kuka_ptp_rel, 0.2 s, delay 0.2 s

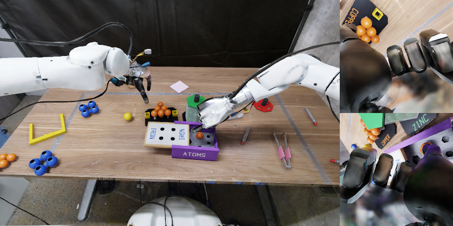R joints -5 -56 -63 -99 -103 57 -39, 461 -89 90, 35 20 -91, 26 -96 -11, 37, tips -24 -137 242, -22 -187 242, -3 -138 146, 20 -138 142, 36 -148 131. L joints -16 57 91 -120 12 46 -29, 572 131 157, -9 -4 -100, 99 5 -9, 74, tips -38 125 232, -39 211 233, -6 148 137, 11 154 131, 27 162 117. Camera 30 23 631, 68 1 -73, 1 -100 -1

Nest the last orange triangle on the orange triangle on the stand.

R: GRIP(40.2)
L: PTP_REL {A1 3.40, A2 2.12, A3 -2.51, A4 -5.08, A5 -1.69, A6 10.07, A7 3.32}
L: GRIP(78.0)
